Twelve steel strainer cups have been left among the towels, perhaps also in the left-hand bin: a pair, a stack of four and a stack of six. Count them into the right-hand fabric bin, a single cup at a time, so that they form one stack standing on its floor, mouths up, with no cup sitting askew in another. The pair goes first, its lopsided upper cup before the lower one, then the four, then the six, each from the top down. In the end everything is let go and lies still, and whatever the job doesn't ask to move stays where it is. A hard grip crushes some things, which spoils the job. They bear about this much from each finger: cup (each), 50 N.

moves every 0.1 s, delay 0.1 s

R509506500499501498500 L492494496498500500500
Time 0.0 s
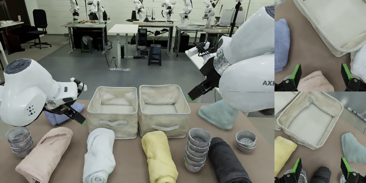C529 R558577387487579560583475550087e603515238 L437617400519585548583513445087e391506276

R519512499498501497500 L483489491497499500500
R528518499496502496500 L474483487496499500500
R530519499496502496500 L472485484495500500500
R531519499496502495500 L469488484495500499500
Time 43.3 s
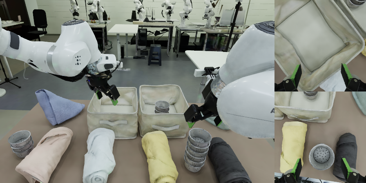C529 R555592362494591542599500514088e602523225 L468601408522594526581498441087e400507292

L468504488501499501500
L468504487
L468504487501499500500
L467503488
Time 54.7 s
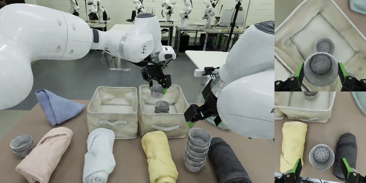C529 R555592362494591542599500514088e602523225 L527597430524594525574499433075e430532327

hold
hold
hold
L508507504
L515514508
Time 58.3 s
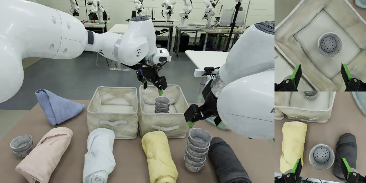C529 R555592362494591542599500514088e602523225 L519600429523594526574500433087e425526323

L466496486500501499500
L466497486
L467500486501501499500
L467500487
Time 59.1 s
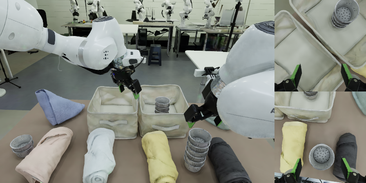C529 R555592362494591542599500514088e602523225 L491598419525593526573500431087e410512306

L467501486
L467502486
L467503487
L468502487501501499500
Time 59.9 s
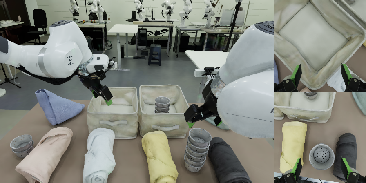C529 R555592362494591542599500514088e602523225 L463600408527592528571500430087e398507288

L468504486501501499500
L468504486
L468505486
L468505486500501499500
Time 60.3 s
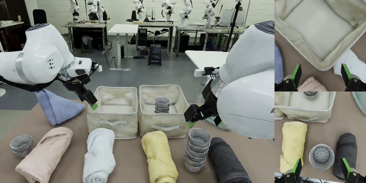C529 R555592362494591542599500514088e602523225 L449602403528592528571500430087e393506280

L468506486
L468507486501502499500
L469506485
L469506485
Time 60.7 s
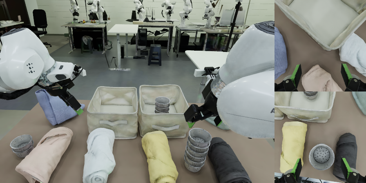C529 R555592362494591542599500514088e602523225 L436605397529591528570500428087e389506272

L468507486
L469508486501501500500
L469508486
L468508485
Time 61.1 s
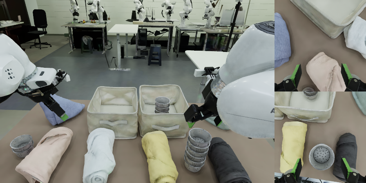C529 R555592362494591542599500514088e602523225 L423608392530591529569500428087e385508264

L468508485501501500500
L469509485
L469509486
L469510486
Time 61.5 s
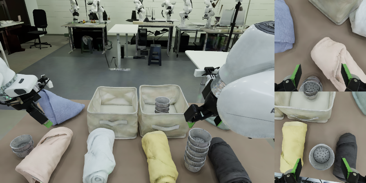C529 R555592362494591542599500514088e602523225 L409612386530591530569501428087e382510258

L469510486
L471510486
L482506491
L486506493
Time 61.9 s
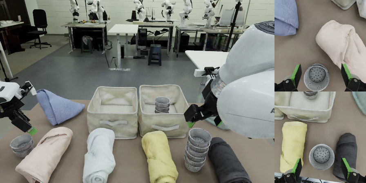C529 R555592362494591542599500514088e602523225 L398615381530591530569501428087e380511253

L487507494
L483508493
L487506494
L494503496
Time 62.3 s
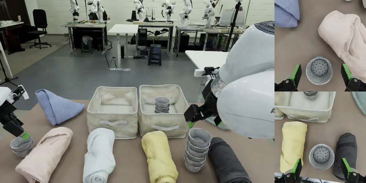C529 R555592362494591542599500514088e602523225 L393618379530591529569500428087e380512252

L495504497
L495505498
L494506498
L495506498
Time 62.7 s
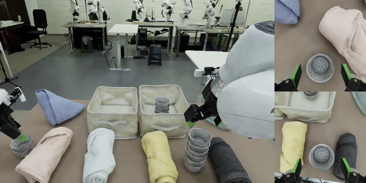C529 R555592362494591542599500514088e602523225 L391619378530591530569500428087e380512252

L495506498
L495506498
L496504499
L498502500
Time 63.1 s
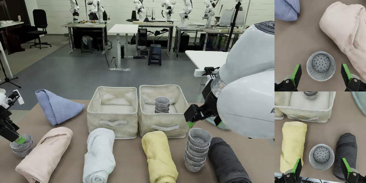C529 R555592362494591542599500514088e602523225 L390622377530591530569500428087e380512252

hold
hold
L499506500
L499511501
L500512501
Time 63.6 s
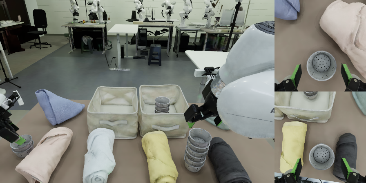C529 R555592362494591542599500514088e602523225 L389624377530591529569501428087e379512253

L502509501
L501507500
L500507500
L501507501
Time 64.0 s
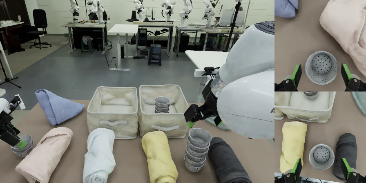C529 R555592362494591542599500514088e602523225 L389627377530591529569501428087e379511257

L501506501
L501505500500501499460
L500503500500501499460
L501501501500500499460
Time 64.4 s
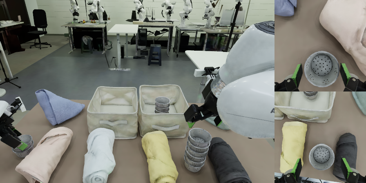C529 R555592362494591542599500514088e602523225 L389629377531591529568500427075e378510258

L501500501500500500460
L501500501500500500460
L501500500500500500460
hold
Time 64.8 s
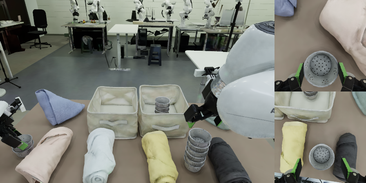C529 R555592362494591542599500514088e602523225 L389629377531590529568500427075e378511257

L500488500
L500476500
L508460503
L517455504
L525465508
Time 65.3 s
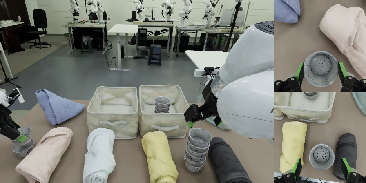C529 R555592362494591542599500514088e602523225 L393615379531590530568500427075e379512252

L525477509
L528485510
L530484511
L530485512
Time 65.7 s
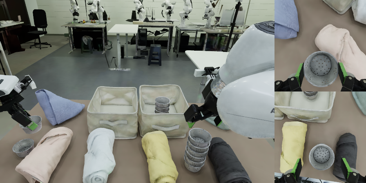C529 R555592362494591542599500514088e602523225 L403608382531590530568500427075e380512251

L530487512499500499490
L531489512
L531489512
L530490512
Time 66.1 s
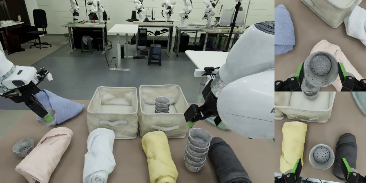C529 R555592362494591542599500514088e602523225 L418602388532590529568499427075e382510257

L531491513
L531492513
L532491513
L532491513
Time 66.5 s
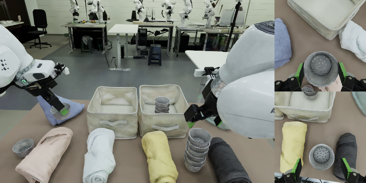C529 R555592362494591542599500514088e602523225 L430599392532590529568499427075e384508263

L532492513
L531494513500500499490
L531494513
L531493514
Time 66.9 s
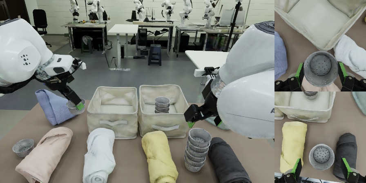C529 R555592362494591542599500514088e602523225 L445596398533590529568499427075e389507272

L532493514
L532493514
L531494513499499500490
L531494513
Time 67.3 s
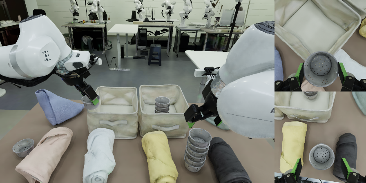C529 R555592362494591542599500514088e602523225 L459594403533590529568498427075e393506280

L531494514
L531494514
L531494513
L531495513500500500490
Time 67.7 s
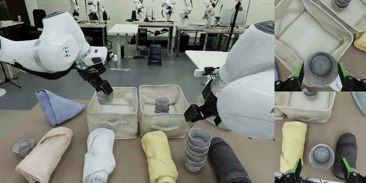C529 R555592362494591542599500514088e602523225 L473592409533590528568498427075e399507289

L530495514
L531495514
L531495514
L531496514500500500490
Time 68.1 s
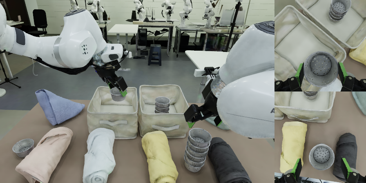C529 R555592362494591542599500514088e602523225 L487590414534590528568497427075e405509297

L531497515
L531497515
L532497514
L531498514500499500490
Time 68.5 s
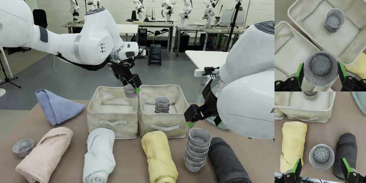C529 R555592362494591542599500514088e602523225 L501590419534590528568497427075e411512306

L530499515
L529501515
L526501513
L518501510
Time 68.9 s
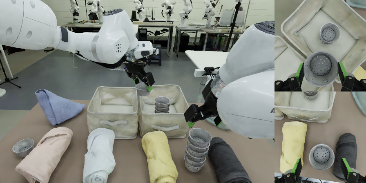C529 R555592362494591542599500514088e602523225 L512591424534590528568497427075e417517313

L513500508
L511501507500500500490
L511502506
L509502506
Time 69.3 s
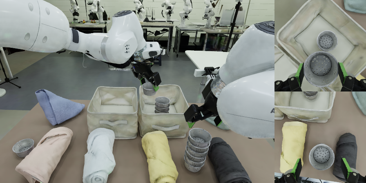C529 R555592362494591542599500514088e602523225 L519592427535589528568496427075e421521318

L506500505
L505499504
L503500503
L503500503
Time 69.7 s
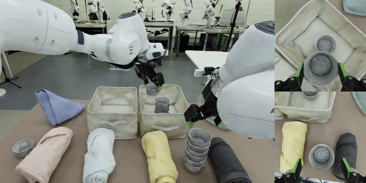C529 R555592362494591542599500514088e602523225 L522593428535589528568496427075e423523320

L503500503
L505500504
L503500503
L500499502
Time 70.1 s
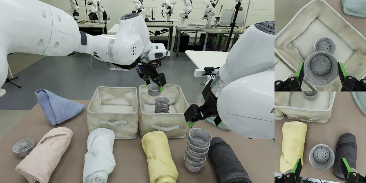C529 R555592362494591542599500514088e602523225 L524594429535589528568496427075e424524321

L497498501
L497498501
L497498501
L499499500
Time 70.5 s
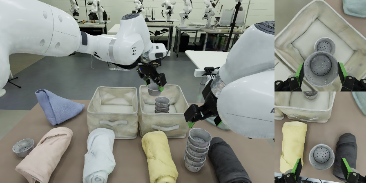C529 R555592362494591542599500514088e602523225 L524593430535590528568496427075e425525322

L499499500
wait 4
L509504504
L519508509
L528514513
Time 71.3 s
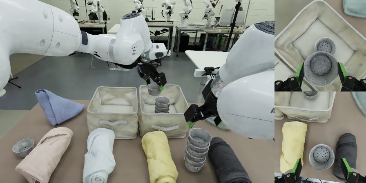C529 R555592362494591542599500514088e602523225 L526594431534590528568497427075e426527323

L527516513
L516509508
L508508504
L504511502
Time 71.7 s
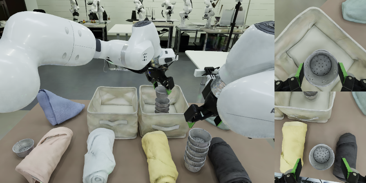C529 R555592362494591542599500514088e602523225 L534600434534590528568497427075e432534329

L504515502
L503513502
L501509501
L500507500
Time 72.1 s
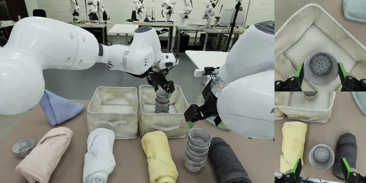C529 R555592362494591542599500514088e602523225 L535605435534590528568497427075e433536329

L501508500
L501508501
L501508501
L501507501
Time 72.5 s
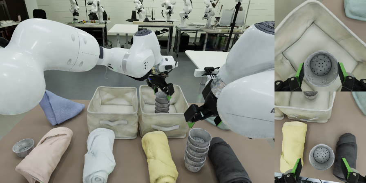C529 R555592362494591542599500514088e602523225 L535608434534590528568497427075e433536330

L501505500
L501503500500500499514
L500503500500500500512
L500502500499500500512
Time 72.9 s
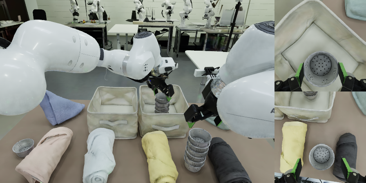C529 R555592362494591542599500514088e602523225 L535609435534590528568497427077e433537330

L500501500500500500506
hold
hold
hold
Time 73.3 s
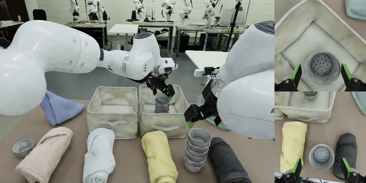C529 R555592362494591542599500514088e602523225 L535610435534590528569496427087e433536330

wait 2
L500486500
L500473500
L488470495
L478478491
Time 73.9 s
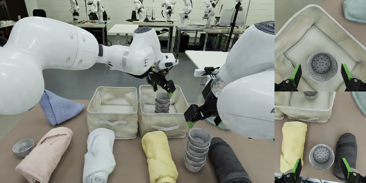C529 R555592362494591542599500514088e602523225 L534601434534590528569497427087e431533328

L468491489499501500500
L467494488
L467497486
L467498486501501500500
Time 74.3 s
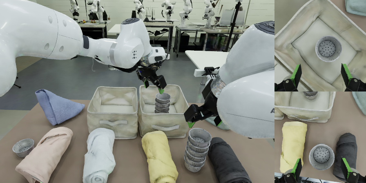C529 R555592362494591542599500514088e602523225 L520597430534590527568496427087e423524322

L467500486
L466501487
L467501486500501500500
L467500486
